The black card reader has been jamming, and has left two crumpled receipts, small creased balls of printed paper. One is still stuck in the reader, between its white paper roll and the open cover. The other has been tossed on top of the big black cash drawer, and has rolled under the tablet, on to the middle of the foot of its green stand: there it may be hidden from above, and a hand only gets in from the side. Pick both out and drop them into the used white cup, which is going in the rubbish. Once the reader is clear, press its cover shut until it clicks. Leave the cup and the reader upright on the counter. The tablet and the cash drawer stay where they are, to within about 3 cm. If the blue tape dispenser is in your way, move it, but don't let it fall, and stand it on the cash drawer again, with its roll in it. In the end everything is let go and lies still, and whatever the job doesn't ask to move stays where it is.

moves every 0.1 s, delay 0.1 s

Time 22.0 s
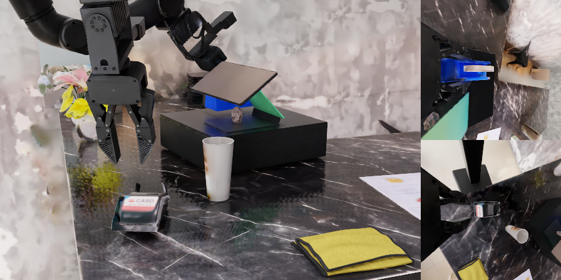C515 R466566460504595530599499489039e444474370 L520568624555578531549500413064e417519566

L515502515
L512504511
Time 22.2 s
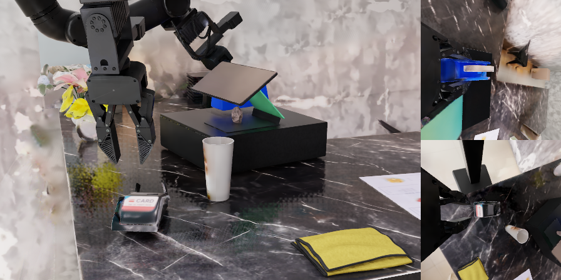C515 R466566460504595530599499489039e444474370 L524568627555578531549500413064e419516569

L507508503
L503509501
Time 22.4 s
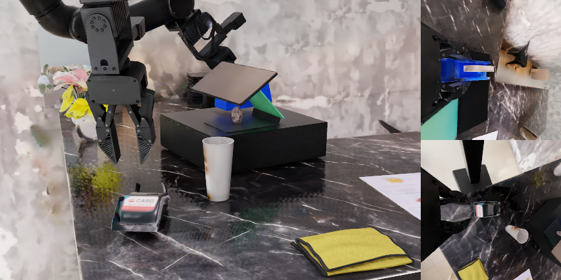C515 R466566460504595530599499489039e444474370 L526569628555577531549500413064e421514571

L500509501
L499508500
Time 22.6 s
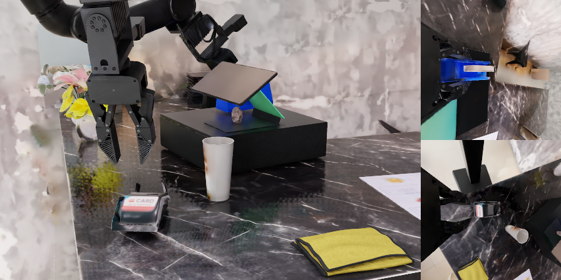C515 R466566460504595530599499489039e444474370 L527570629555577531549500413064e422514571

L499506500e497499507
L499506500e496499507
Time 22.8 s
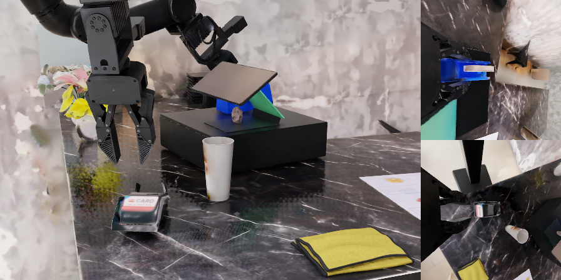C515 R466566460504595530599499489039e444474370 L527571629555577531549500413064e421514571

L497505502500500501515
L497504501500500501515
